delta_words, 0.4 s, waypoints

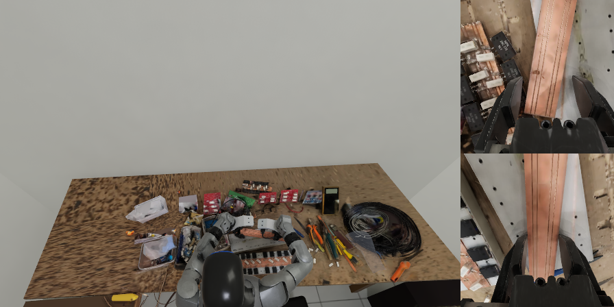R 206 1095 433, -13 99 3, 17 -1 99, 37. L 46 1097 457, 51 86 2, 2 1 -100, 58. Camera 1134, -1 74 68, 100 2 0

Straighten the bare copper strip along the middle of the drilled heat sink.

R right 0 close 3 L left 2 down 8 near 2 tipnear 1 close 5
